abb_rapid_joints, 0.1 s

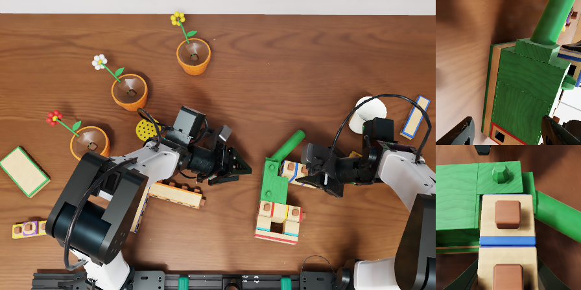R joints -8 92 42 -39 -47 -86, 255 -167 70, 13 73 -67, 98 -20 -3, 31. L joints -26 107 48 -7 55 -39, 256 -22 65, -13 -84 -52, 8 -53 84, 47. Camera 24 31 901, 34 0 -94, 0 -100 0
T_ROB_R: MoveAbsJ [-7.8,92.3,42.4,-39.0,-47.4,-85.9], vmax, fine, tool0;
T_ROB_R: g_MoveTo 31.5;
T_ROB_L: MoveAbsJ [-25.7,106.8,47.9,-6.6,55.5,-39.0], vmax, fine, tool0;
T_ROB_L: g_MoveTo 47.4;

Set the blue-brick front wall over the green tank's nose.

T_ROB_R: MoveAbsJ [-7.1,91.9,42.3,-39.0,-47.4,-86.0], vmax, fine, tool0;
T_ROB_R: g_MoveTo 0.0;
T_ROB_L: g_MoveTo 47.7;
